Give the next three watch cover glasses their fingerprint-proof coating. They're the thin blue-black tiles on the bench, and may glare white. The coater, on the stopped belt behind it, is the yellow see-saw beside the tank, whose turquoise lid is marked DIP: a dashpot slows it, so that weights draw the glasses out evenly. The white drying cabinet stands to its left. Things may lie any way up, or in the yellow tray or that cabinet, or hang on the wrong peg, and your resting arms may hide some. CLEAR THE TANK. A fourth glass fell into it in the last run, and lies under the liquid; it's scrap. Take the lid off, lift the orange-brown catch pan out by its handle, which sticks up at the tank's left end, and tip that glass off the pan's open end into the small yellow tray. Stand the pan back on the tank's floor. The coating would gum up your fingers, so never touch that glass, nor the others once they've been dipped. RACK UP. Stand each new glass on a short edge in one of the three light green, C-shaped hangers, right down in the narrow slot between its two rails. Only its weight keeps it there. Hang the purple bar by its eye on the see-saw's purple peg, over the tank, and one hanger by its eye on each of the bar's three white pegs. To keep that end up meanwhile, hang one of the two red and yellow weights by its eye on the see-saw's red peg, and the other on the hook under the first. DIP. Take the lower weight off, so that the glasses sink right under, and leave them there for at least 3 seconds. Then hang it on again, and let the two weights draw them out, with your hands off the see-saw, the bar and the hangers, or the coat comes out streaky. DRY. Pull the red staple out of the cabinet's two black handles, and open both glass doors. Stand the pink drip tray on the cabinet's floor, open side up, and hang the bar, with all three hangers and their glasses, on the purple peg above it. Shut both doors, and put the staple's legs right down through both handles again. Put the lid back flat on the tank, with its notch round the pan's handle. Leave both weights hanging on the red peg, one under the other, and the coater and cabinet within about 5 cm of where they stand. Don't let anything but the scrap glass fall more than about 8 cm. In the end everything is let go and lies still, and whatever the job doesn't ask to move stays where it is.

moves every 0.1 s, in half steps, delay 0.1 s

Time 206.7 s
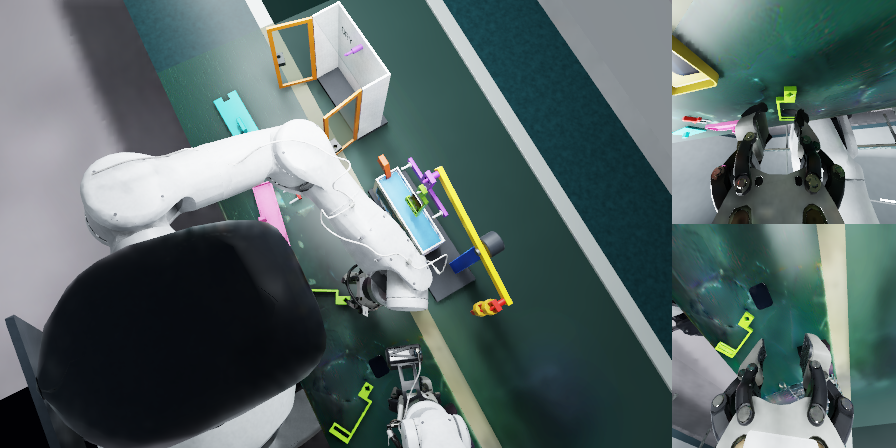C576 R538778231496596526599501513049e539653170 L509785285459591497499496400034e482704334

L492514494500498509500e517482481
L501512503505502504500
L499512497502500505500
L495510496501500507500
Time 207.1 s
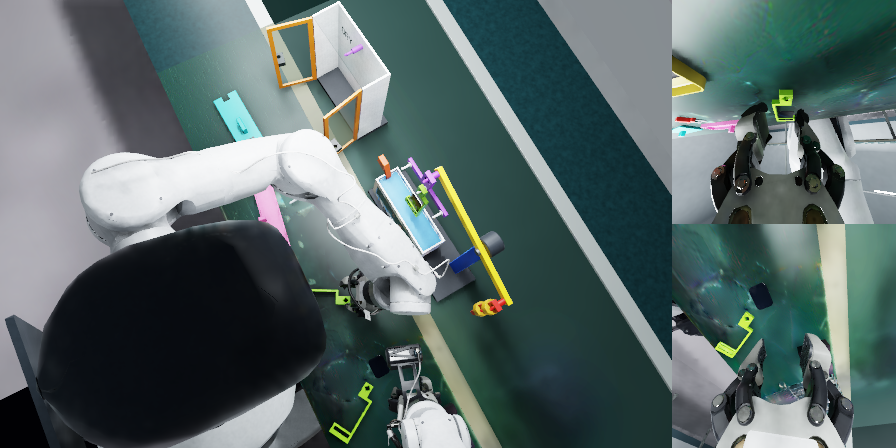C576 R538778231496596526599501513049e539653170 L508788284454589497499496400034e484702330

L495506498e510488487
L496502498e509484495
L503500508
L502500505
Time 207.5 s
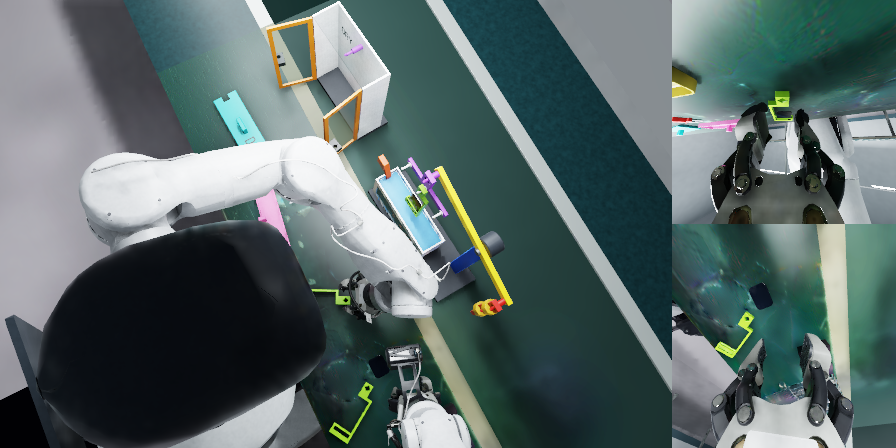C576 R538778231496596526599501513049e539653170 L507789283452588497500496400034e485702328

hold
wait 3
L498510499
L496520498498502499500
L493522497
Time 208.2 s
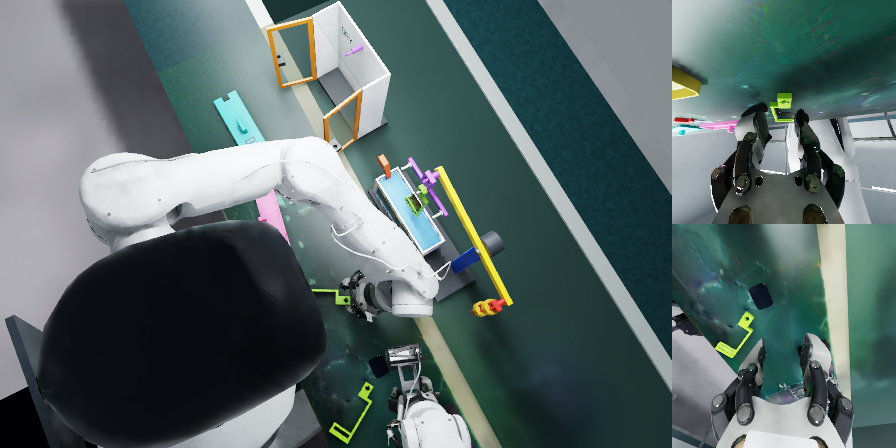C576 R538778231496596526599501513049e539653170 L508790283452588497499496400034e486702327

L493518497e507492490
L497516497e510486487
L502514505
L500516504
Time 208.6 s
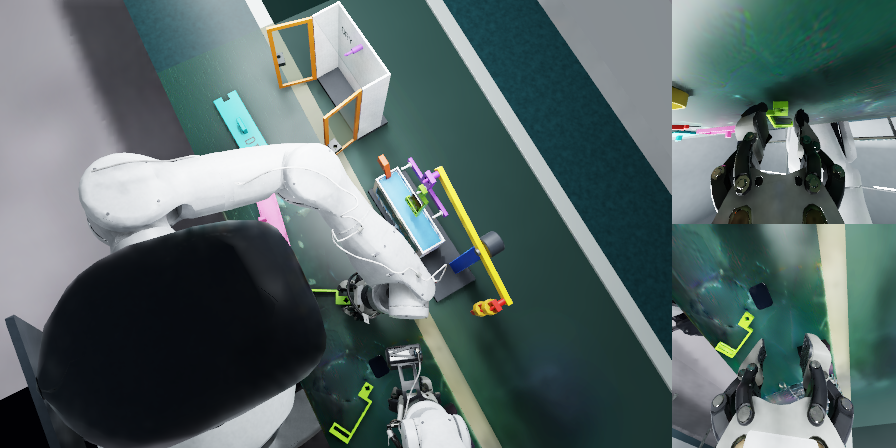C576 R538778231496596526599501513049e539653170 L507794282452588497499495400034e486702325

L500516500
L498510499499500502465
L498504499499500502465e504492495
L498502499500500500479e505490498
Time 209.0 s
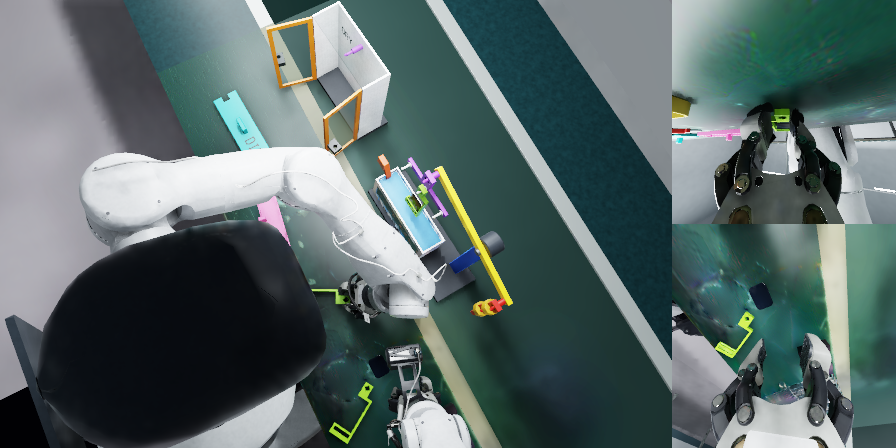C576 R538778231496596526599501513049e539653170 L507796282452587496499495400020e486702324

L501502503501502498481
L501502503501500498481
L499502502500500500481
hold
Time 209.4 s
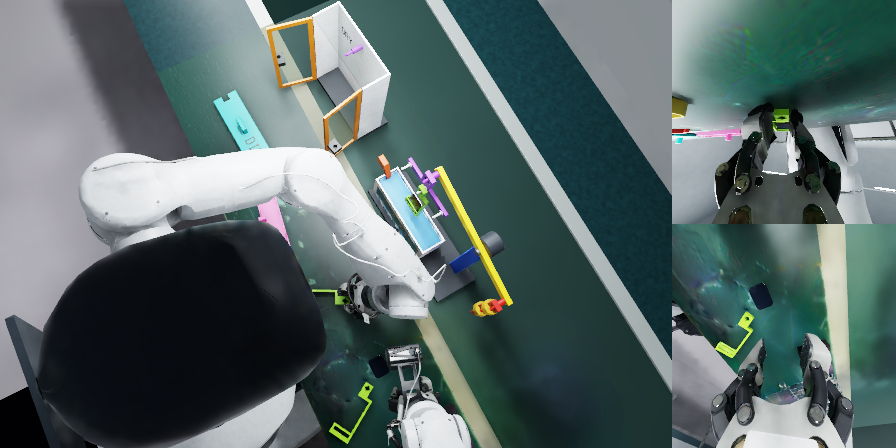C576 R538778231496596526599501513049e539653170 L507796282452588496498495400019e487701325

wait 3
L497480501499500482490
L496460500500500467490
L492442498498502462490
L488436492498502462490
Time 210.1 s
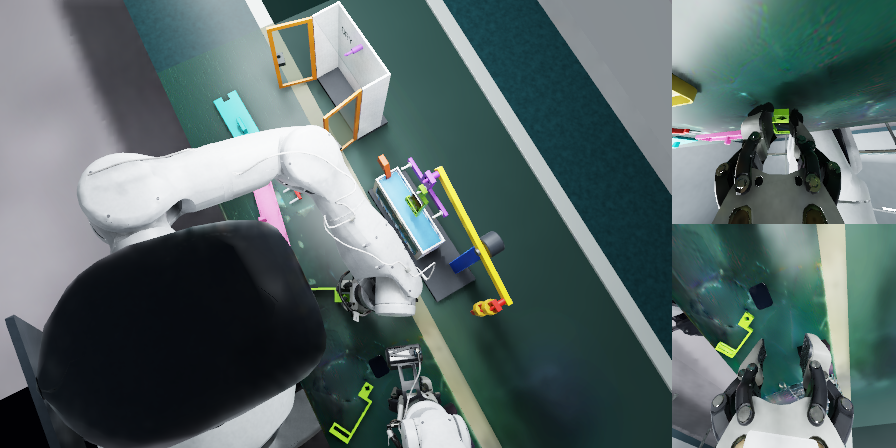C576 R538778231496596526599501513049e539653170 L506792283466594497499496400019e484697334

L486434498497502463490
L488434503497500463490
L502438525499494464490
L516440556505490460490e489378534
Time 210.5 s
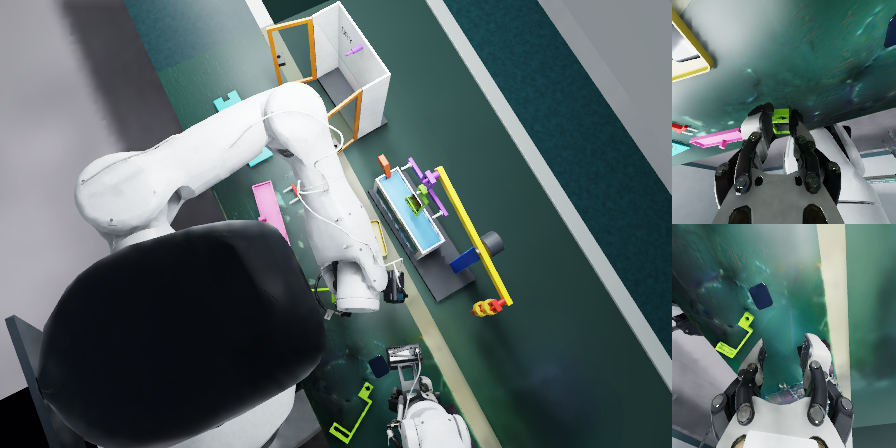C576 R538778231496596526599501513049e539653170 L503780283492600494500494400019e479687347

L522444572507486461490
L518446567505488465490
L517448563504486467490
L518450561506484468490e463446529
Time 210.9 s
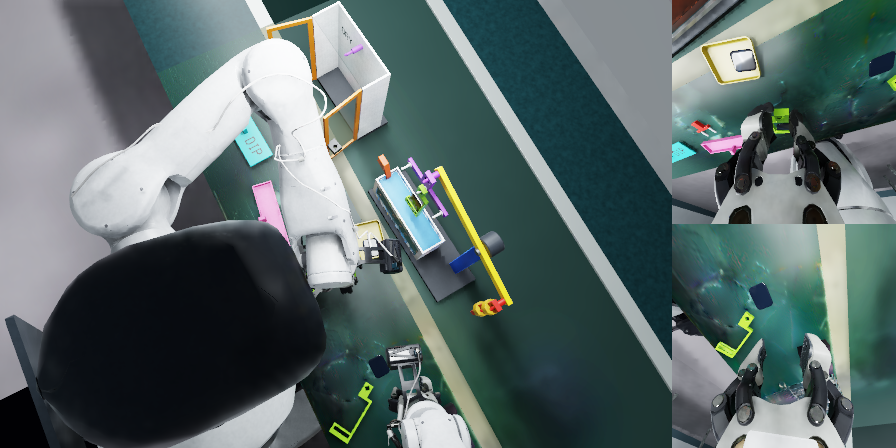C576 R538778231496596526599501513049e539653170 L506769296521598498509496401019e474670355

L518450561507484466490e464452525
L520448562509486467490
L518450561508484468490
L518450561509484467490
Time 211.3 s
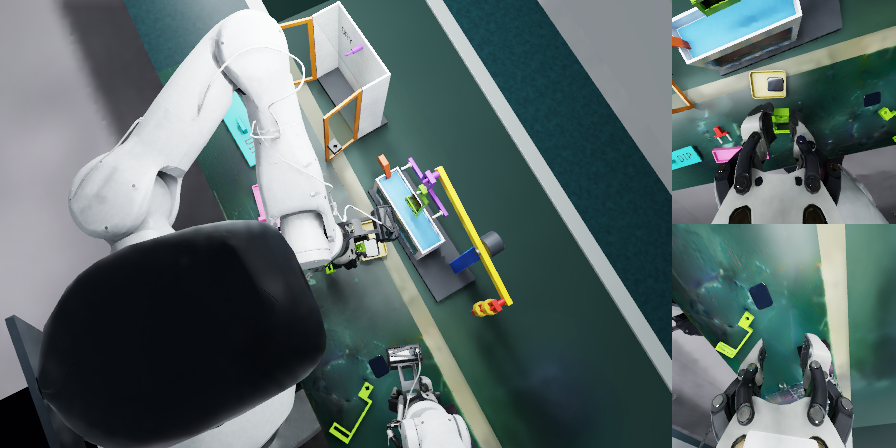C576 R538778231496596526599501513049e539653170 L510760308545589507520497402019e466663361

L516450560510484467490e470482517
L517452558511484470490e474486513
L519450559512484468490
L519452559512484468490
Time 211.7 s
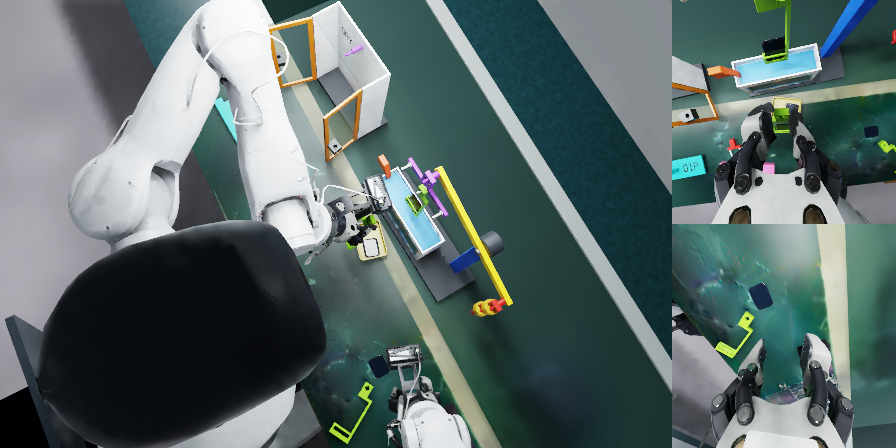C576 R538778231496596526599501513049e539653170 L514750320564574520532498405019e459661365

L515456559513484471490e489496506
L515456558513484471490e499488497
L519464544512490479490
L518482528507494490490
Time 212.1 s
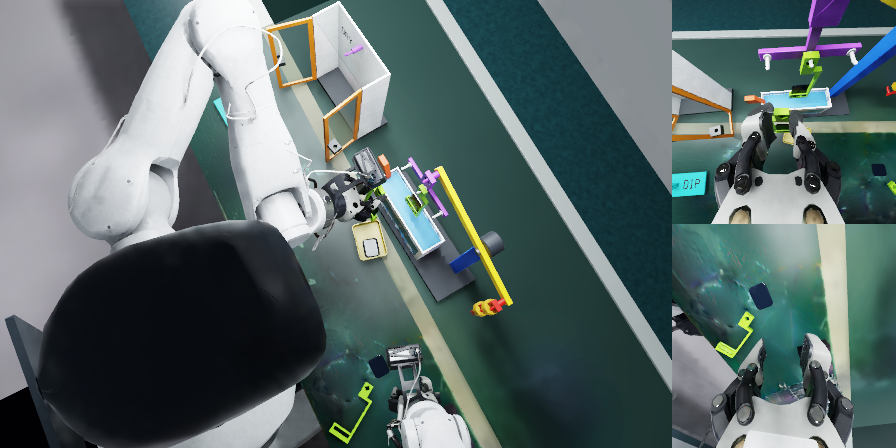C576 R538778231496596526599501513049e539653170 L517742332575557534542499409019e456660367

L519486522503496493490e514472484
L517488516502498495490e521462479
L514486513504500495490
L510492511503498497490
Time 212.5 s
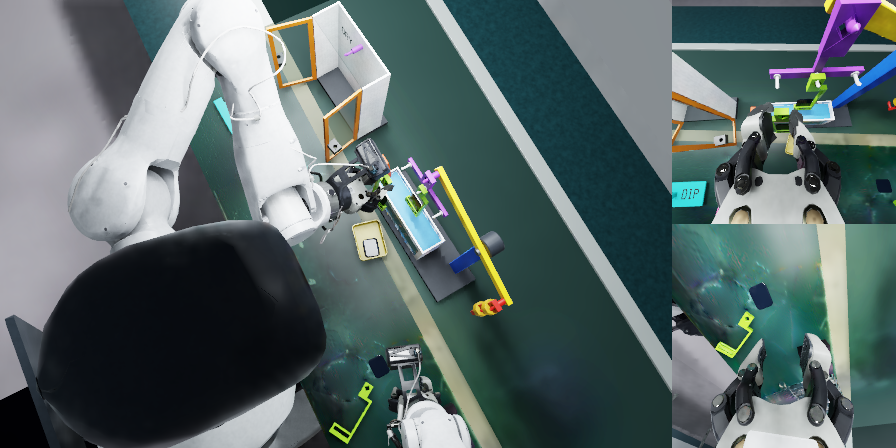C576 R538778231496596526599501513049e539653170 L521739336577552538545499410019e458656365

L508494510502498496490e519472478
L511492509e525462470
L511488509504500495490
L509492509
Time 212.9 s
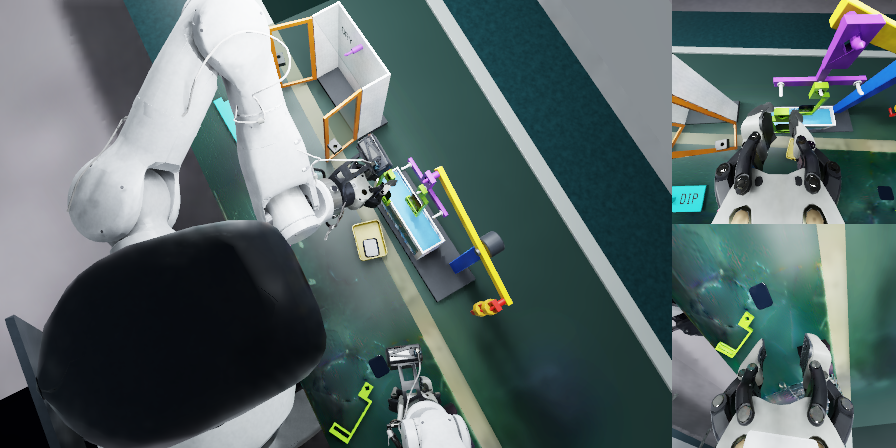C576 R538778231496596526599501513049e539653170 L522738338578549539546499411019e461652361

Le514484484
Le514484484
hold
hold
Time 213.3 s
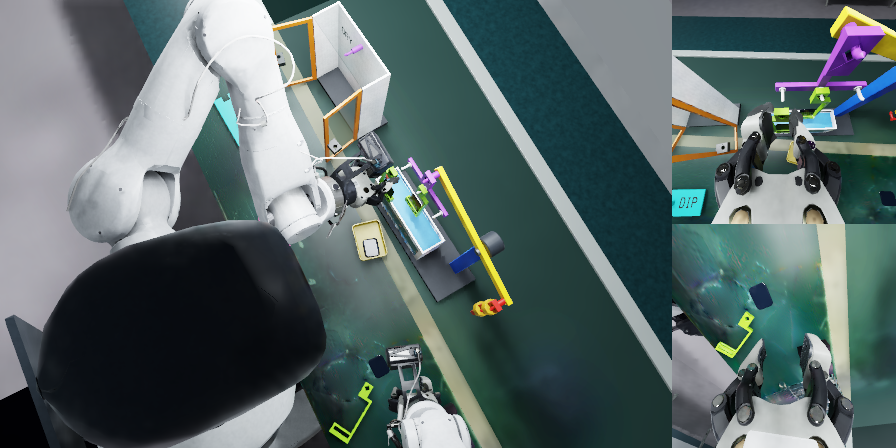C576 R538778231496596526599501513049e539653170 L523738339578548540546499411019e462650359

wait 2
L505498502503500499490
L511500505505500498490
L513500506506500496490
L509502504e522486477
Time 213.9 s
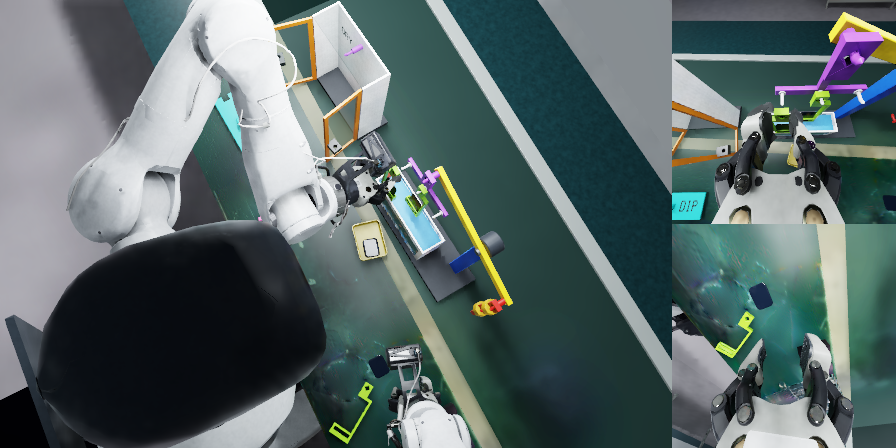C576 R538778231496596526599501513049e539653170 L525737339579546541546500411019e463649358

L509502504e519478473
L512498508
L513498510
L512500508
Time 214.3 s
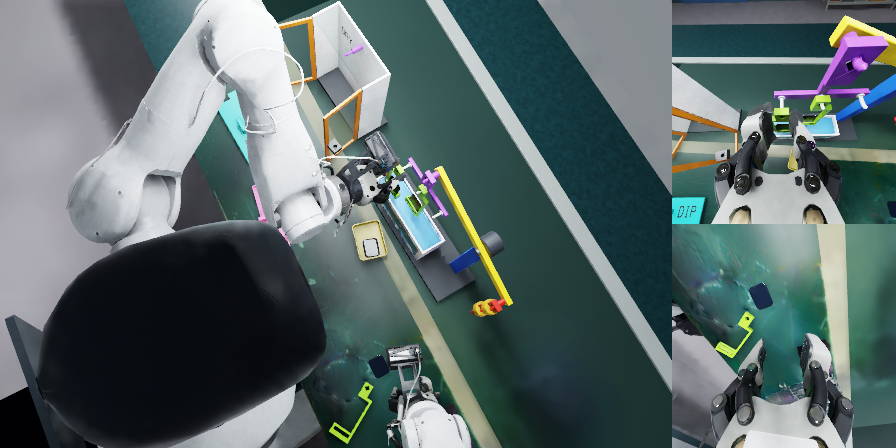C576 R538778231496596526599501513049e539653170 L527738340579546541546501411019e466647355

L512498508
L512500508e506488487
L514498508e508488486
L514498508
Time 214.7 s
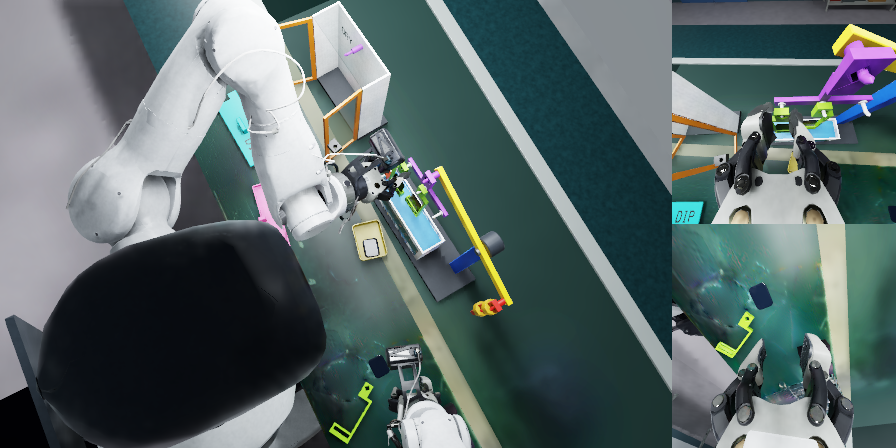C576 R538778231496596526599501513049e539653170 L529738342579546541546501411019e467646354

L510498507
L504502502
hold
L500504500
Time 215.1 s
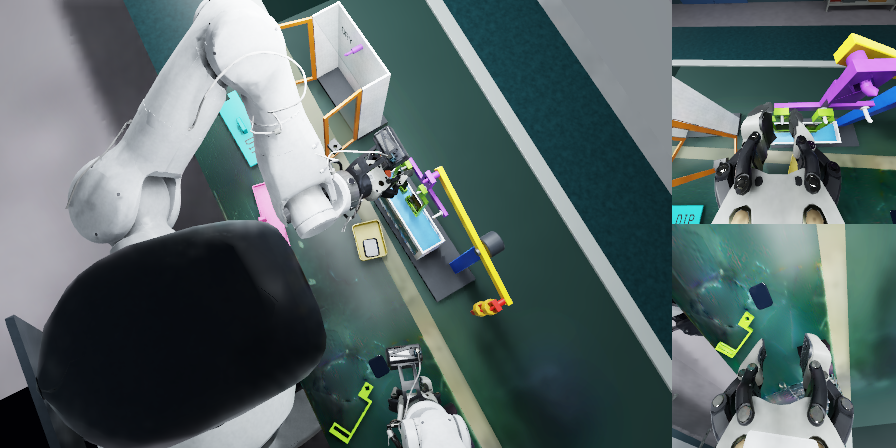C576 R538778231496596526599501513049e539653170 L531738343579545541546501411019e467646354

L500506500
L502508496
L504510491
L505510489
L505510489
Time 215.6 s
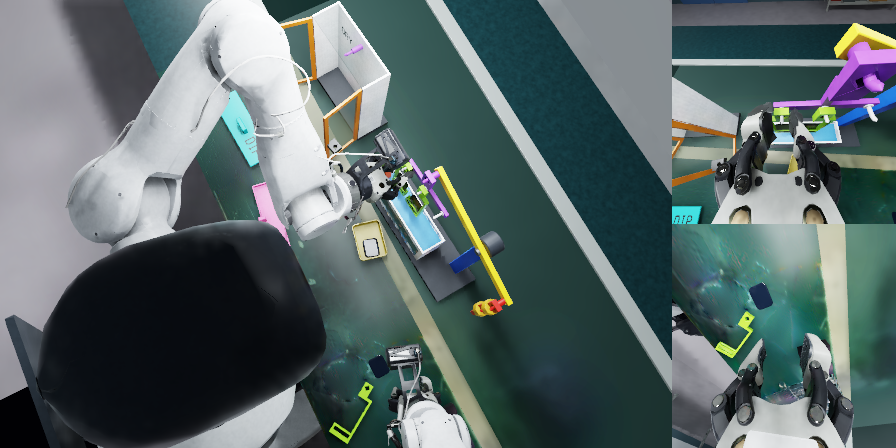C576 R538778231496596526599501513049e539653170 L531740342579545542546501411019e469647353

L505508489
L506508487
L507508485
L508508488
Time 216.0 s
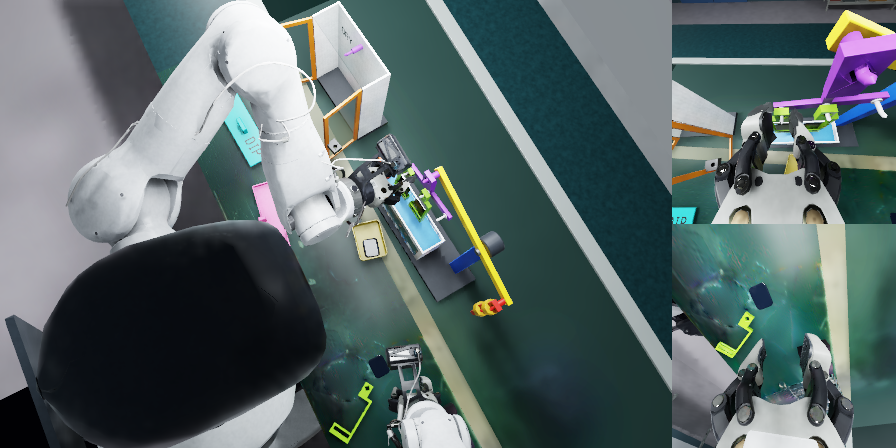C576 R538778231496596526599501513049e539653170 L532741340579545542546501411019e471649352

L503506493
hold
Le503494493
Le503494493
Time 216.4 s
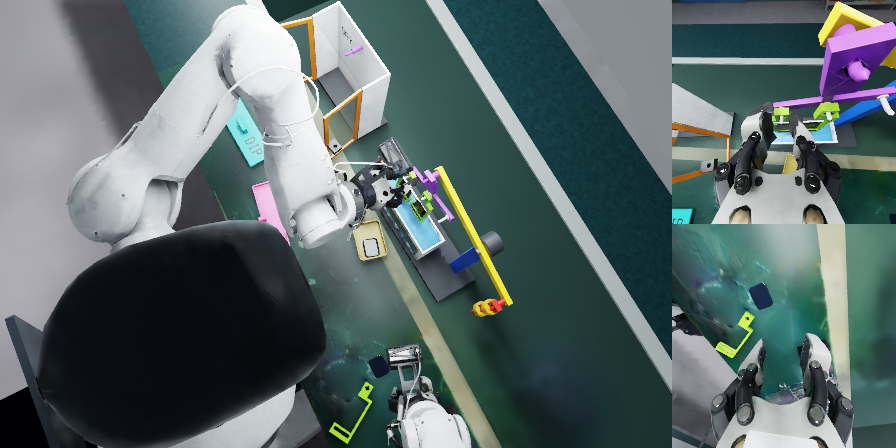C576 R538778231496596526599501513049e539653170 L533742339579545541546501411019e472650351

hold
hold
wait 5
R488516512492492498500 L500500500500502500517
R474532523482482496500 L500500500500502500517
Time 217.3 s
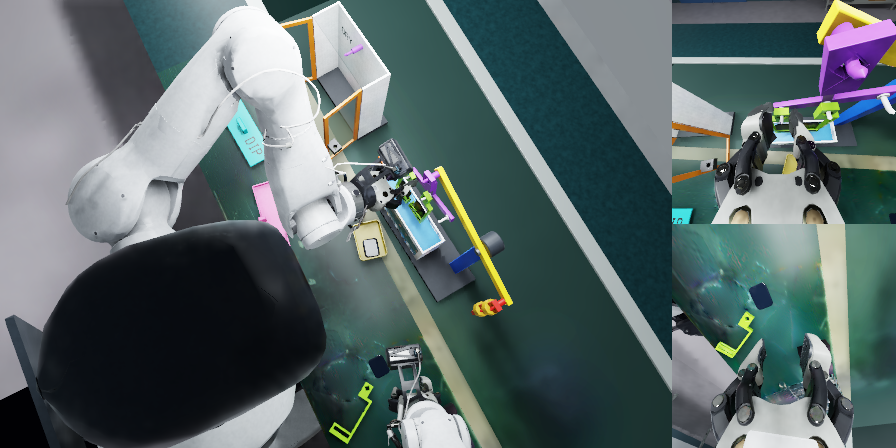C576 R538779231496597525599500514049e540653173 L533742339579545541546501411020e472650350

R463542534477476494500 L484500491500500500514
R459544536477476494500 L471500482
R462540535478476495500 L460500473
R469534530480480495500 L458502472
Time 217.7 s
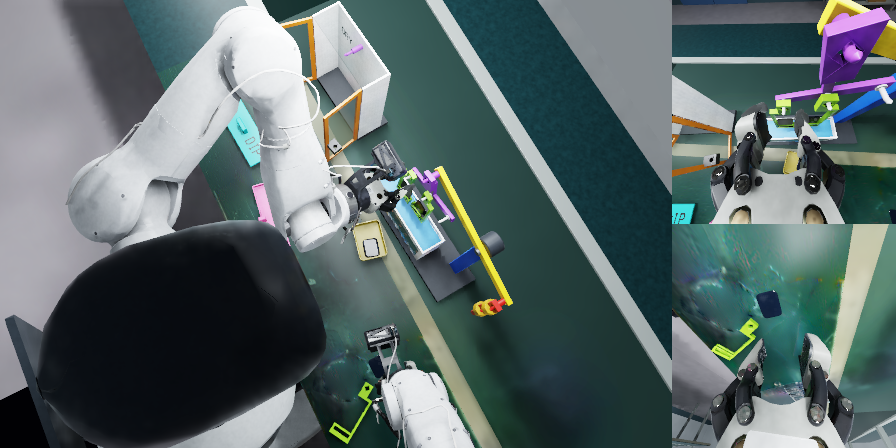C576 R532786237498600509596499529049e545657191 L529742337579545542546501411034e472650351

R476528524485484495500 L464504473
R484518515493490497500e505524533 L480504482
R489514510495494498500e503522523 L493502490e512488479
R491514511493494497500 Le513482475
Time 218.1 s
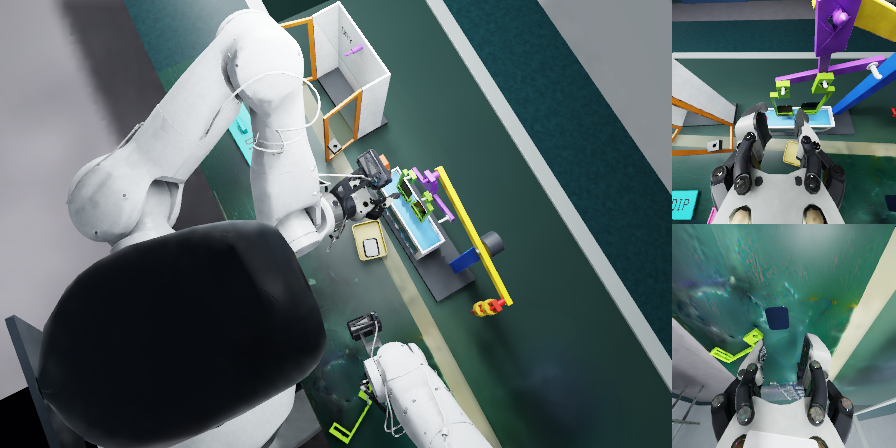C576 R528791241500600499592500538049e546662204 L523742333579545542546501411034e473651350

R487514514492492498500
R489512510494494499500
R491510509495494498500
R491510509495494498500 Le511484476
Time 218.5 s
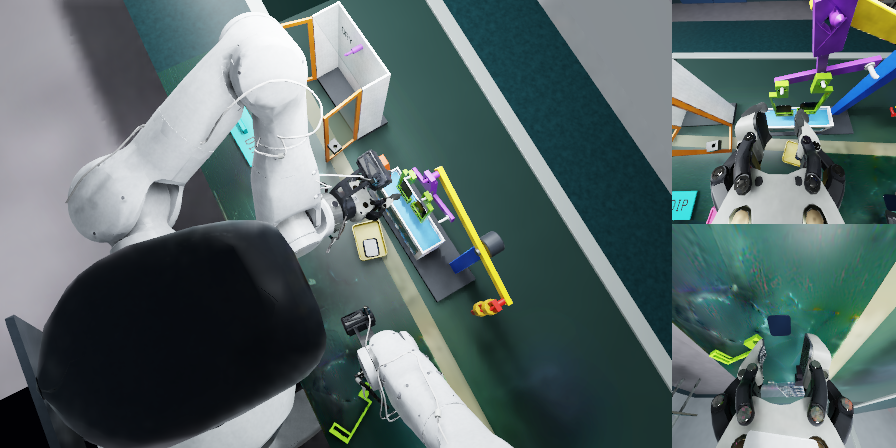C576 R526793243502600495591501542049e546665210 L523742333579545541546501411034e475649347

R491510509495496498500 Le513480471
R494510508496496498500 L503496499
R496506505
hold
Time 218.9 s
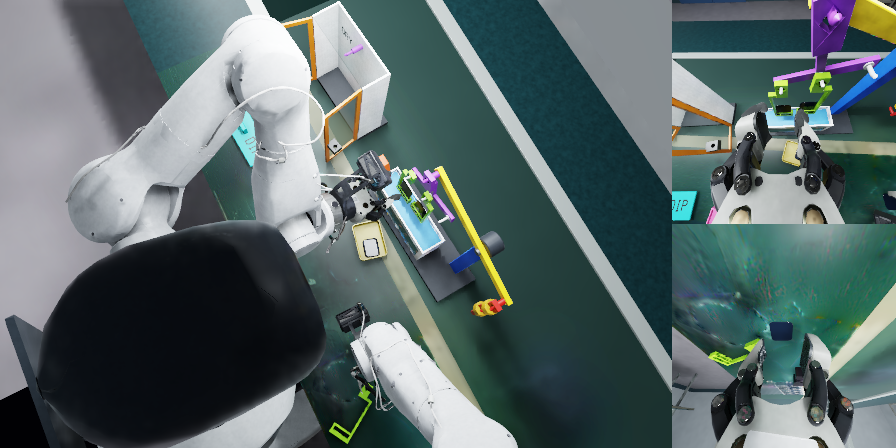C576 R525795245503600492589501545049e546666215 L523742333579545541545501411034e476647345

hold
hold
hold
hold
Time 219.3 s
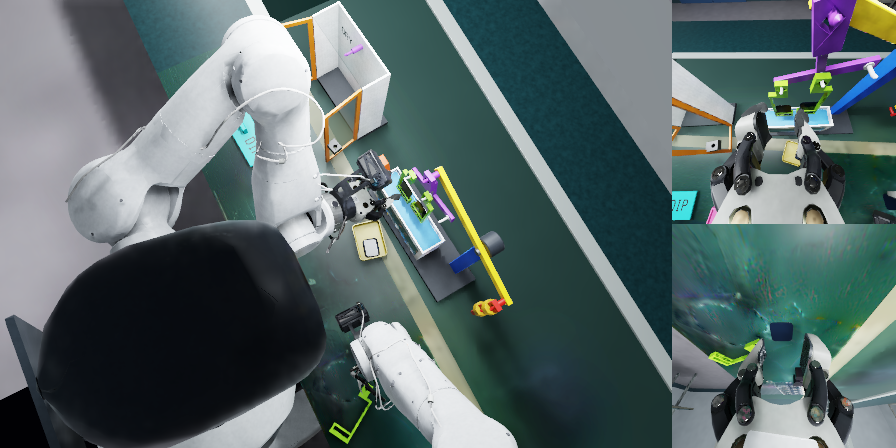C576 R525795245503600491589501545049e546667215 L523742333579545541546501411034e476647344

hold
hold
R500506500
R498510499
R497514497
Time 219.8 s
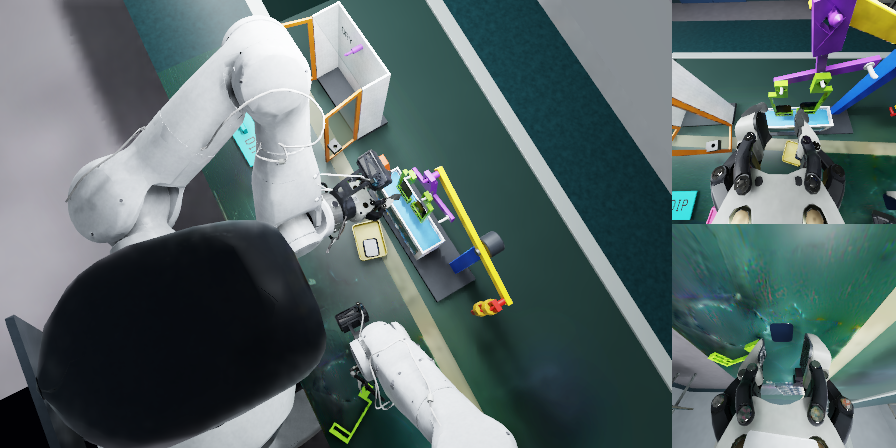C576 R524795245504600491589501546049e546667215 L523742333579545541546501411034e476647344

R497516497
R497516497497500501500
R499516497
R499516497
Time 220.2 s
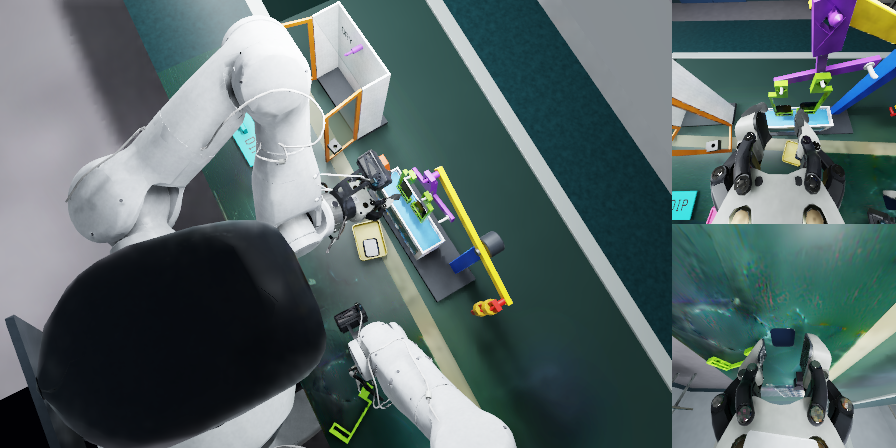C576 R524798244504600491589501546049e546670216 L523742333579545541546501411034e476647344

R497514497
R499510497
R501508498
R502506501
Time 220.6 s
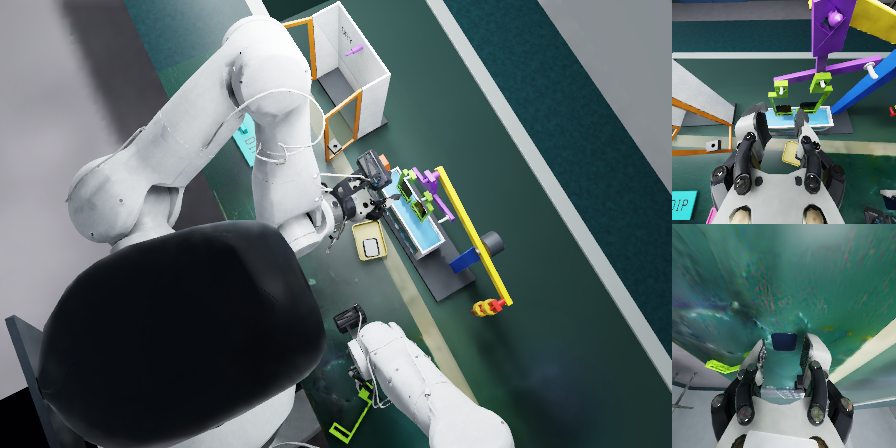C576 R524800244503599490589502546049e546672217 L523742333579545541546501411034e476647344

R500506500
R500506500
R500506500
R502506501
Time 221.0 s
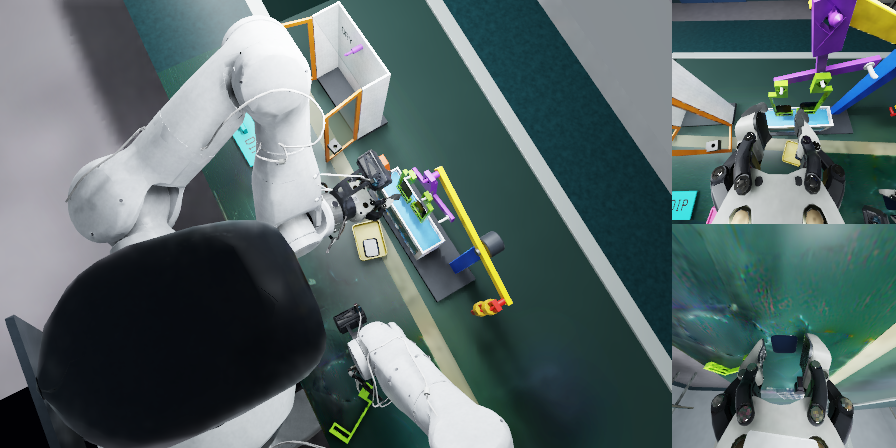C576 R524801244503599490589502546049e546672218 L523742333579545541546501411034e476647344

R503506499
R501506498
R500500500
hold
R500500500
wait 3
R500500500500500500494
R500502500500500500494
R501502498500500500488
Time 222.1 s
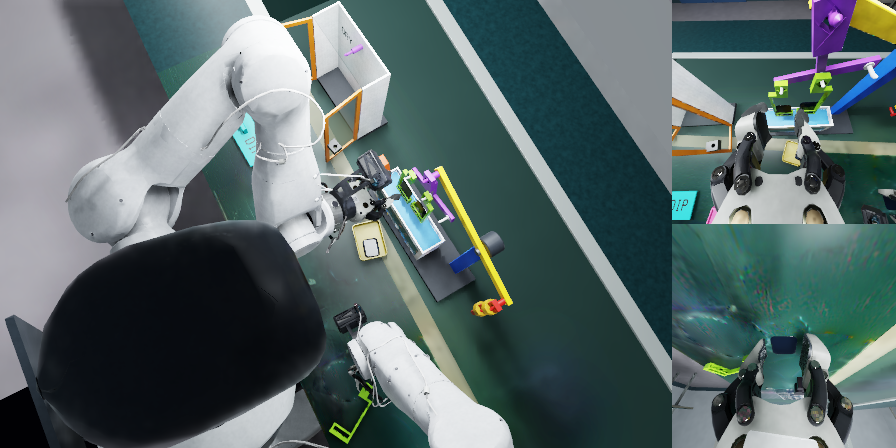C576 R524802244503599490589502546046e546673218 L523742333579545541546501411034e476647344

R501502498502500501488
R501502498502500501488
R501500498500500500488
R501500498500500500488
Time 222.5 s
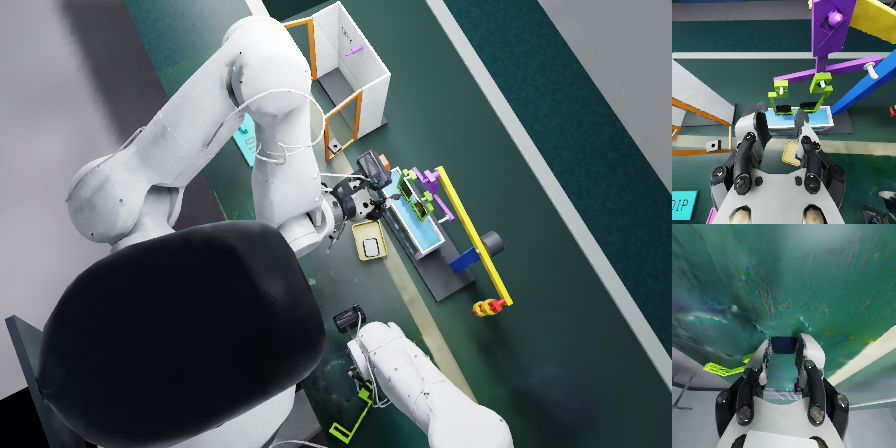C576 R523802244503599491589502546034e546673218 L523742333579545541546501411034e476647344

R501500498500500500489
R501500498500500500494
R501500498500500500494
R501500498500500500494
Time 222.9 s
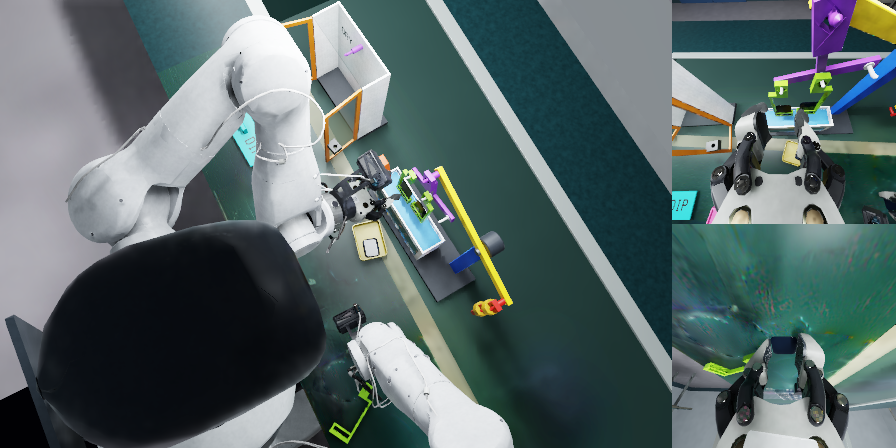C576 R523802244503600491589502546034e546672217 L523742333579545541546501411034e476647344

R501502498500500500504
R501504498
hold
R500500500
hold
R500498500
R500496500
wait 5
R497480492502508501500
R493462486504514502500
R488468477506524501500
R485484471508534502500
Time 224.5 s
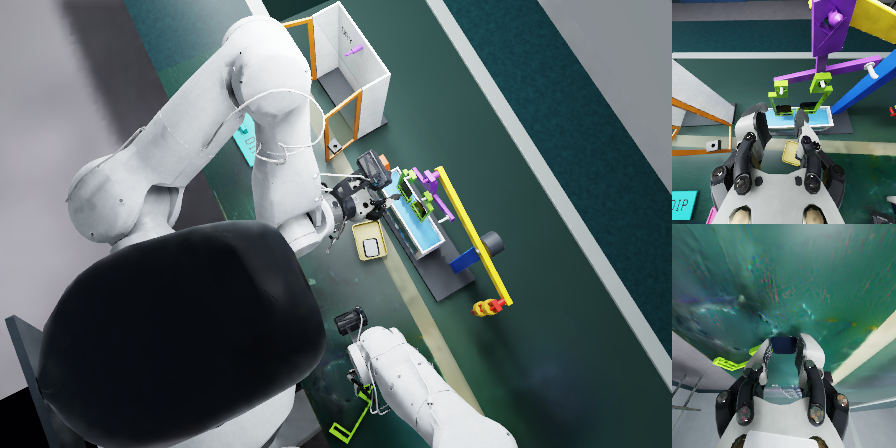C576 R523797242502600492592501539034e546670213 L523742333579545541546501411034e476647344

R480492467507536503500
R481494465507536503500
R480494467510536502500e508516425
R481494465508536502500e504518418
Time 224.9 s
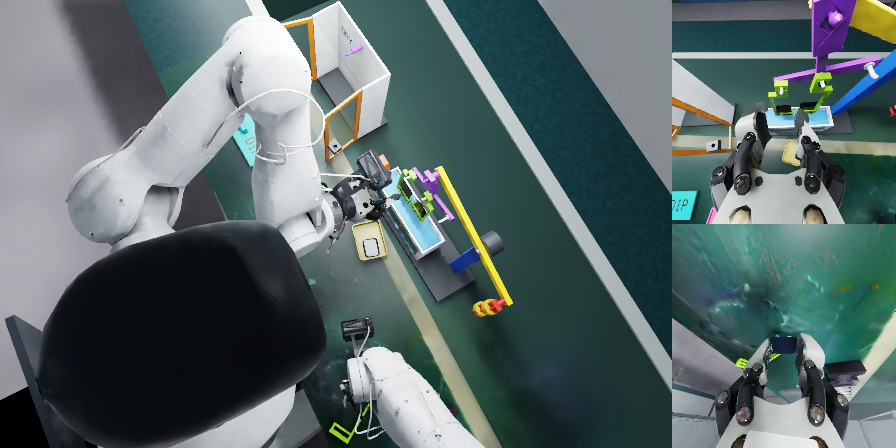C576 R519795236500600498599500514034e548670201 L523742333579545541546501411034e476647344

R476494465508536502500
R478494466510536502500
R477496463508536502500
R479496464507536499500
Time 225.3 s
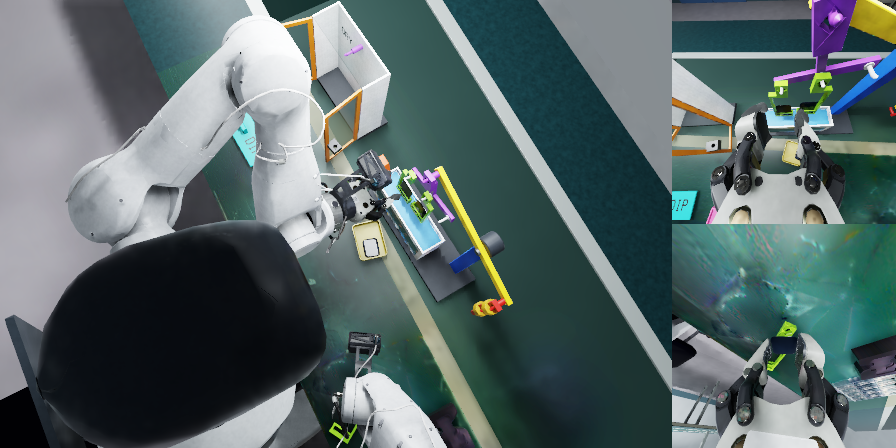C576 R516794229501600504599500488034e548673185 L523742333579545541546501411034e476647344

R477494468509534500500
R479494469506530501500
R485496475504522500500
R490504484504516500500
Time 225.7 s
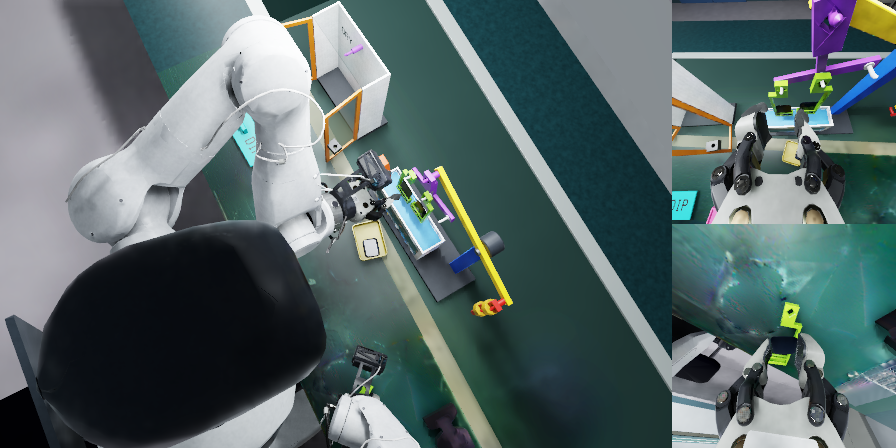C576 R512792223504600509594500466034e545676173 L523742333579545541546501411034e476647344

R491510487502512501500
R492510488502510501500
R492510488503510499500e489518475
R492510488503510499500
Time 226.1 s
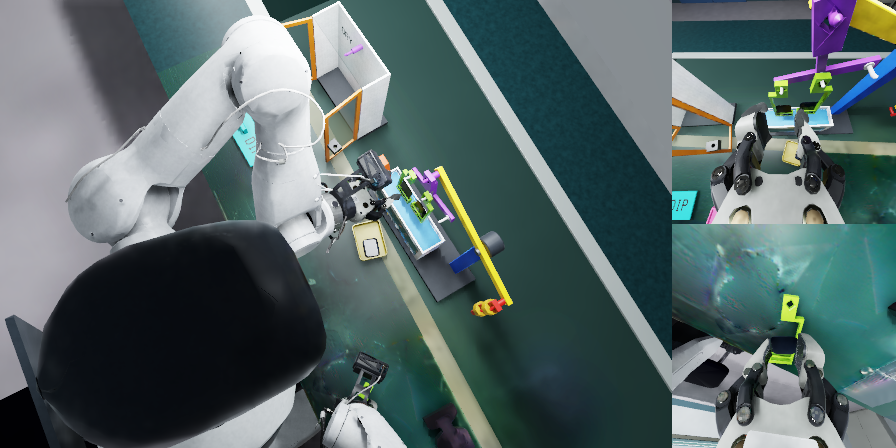C576 R511794220505599510591500458034e543679168 L523742333579545541546501411034e476647344

R490510489502510501500
R496506494502506501500
R496502498
hold
